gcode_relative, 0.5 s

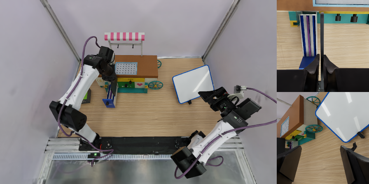R 208 -340 253, 93 18 -32, -11 -69 -71, 80. L 349 185 228, 46 -7 -89, -4 -100 6, 5. Camera -116 13 863, 51 2 -86, -1 -100 -2

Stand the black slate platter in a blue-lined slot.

T1 G91 G1 X0.0 Y0.0 Z0.0 A0.0 B0.0 C0.0 S81.3
T2 G91 G1 X1.0 Y38.0 Z-6.7 A-0.1 B0.1 C0.3 S0.0
